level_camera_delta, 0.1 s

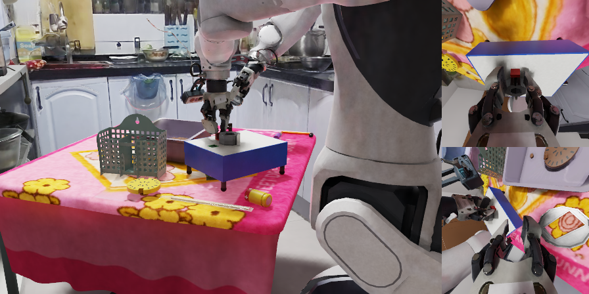R 33 213 1290, -55 71 -45, 7 57 82, 26. L -10 273 1122, 1 100 -2, 80 0 60, 35. Camera 395, 0 28 96, 100 0 0

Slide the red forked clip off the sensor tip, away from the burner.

R500500500500500500501 L501505500500500500465
